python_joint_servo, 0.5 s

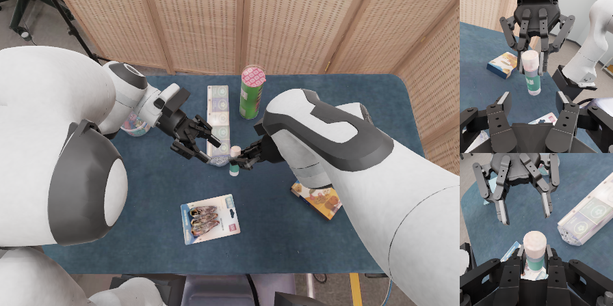R joints 22 -3 -1 -145 67 134 -131, 407 26 200, -4 69 -72, 80 -41 -43, 24. L joints -19 21 28 -125 -58 84 84, 420 103 192, -38 -85 -36, -89 22 40, 58. Camera 152 3 862, 37 7 -93, 15 -99 -1
right.servo_j([0.380, -0.055, -0.014, -2.530, 1.167, 2.342, -2.280])
right.gripper.move(0.024)
left.servo_j([-0.329, 0.371, 0.483, -2.183, -1.020, 1.467, 1.464])
left.gripper.move(0.058)

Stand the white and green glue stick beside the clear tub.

right.servo_j([0.389, -0.049, -0.004, -2.505, 1.142, 2.334, -2.357])
right.gripper.move(0.000)
left.servo_j([-0.329, 0.371, 0.483, -2.183, -1.020, 1.468, 1.464])
